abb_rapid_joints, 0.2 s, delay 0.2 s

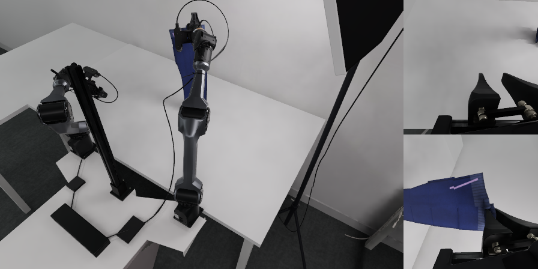R joints 22 110 -140 32 52 -116, 457 9 478, 65 72 -24, 17 18 97, 12. L joints 47 47 -31 -37 54 61, 203 359 160, 63 0 -77, 1 -100 1, 41. Camera -423 -622 1002, 58 37 -73, 55 -83 1
T_ROB_R: MoveAbsJ [22.3,110.1,-140.1,32.5,51.5,-116.0], vmax, fine, tool0;
T_ROB_R: g_MoveTo 11.9;
T_ROB_L: MoveAbsJ [46.8,47.1,-30.7,-36.5,54.3,61.0], vmax, fine, tool0;
T_ROB_L: g_MoveTo 41.3;

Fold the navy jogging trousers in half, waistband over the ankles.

T_ROB_R: MoveAbsJ [27.1,108.7,-139.0,30.5,37.0,-115.8], vmax, fine, tool0;
T_ROB_R: g_MoveTo 0.0;
T_ROB_L: g_MoveTo 41.4;
